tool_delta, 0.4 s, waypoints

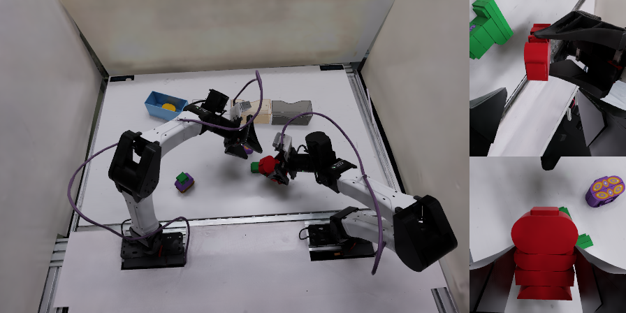R 112 829 414, -83 47 30, 33 -1 94, 63. L 37 777 448, 83 55 -11, 52 -83 -21, 84. Camera 936, -2 88 48, 100 2 0

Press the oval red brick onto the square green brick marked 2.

R515502500497507499485 L500493502502501499501
